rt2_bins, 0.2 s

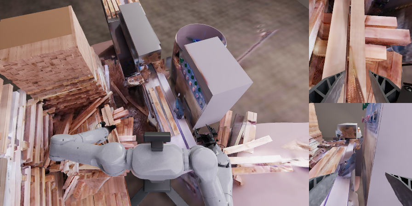R 258 -298 159, 94 25 -24, 27 -96 3, 78. L 331 381 -70, 52 -4 -86, 35 -90 26, 38. Camera -124 1 1206, 48 2 -88, 1 -100 -2

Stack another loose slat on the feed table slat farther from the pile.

0 128 128 128 128 128 128 0 130 127 121 128 128 128 132
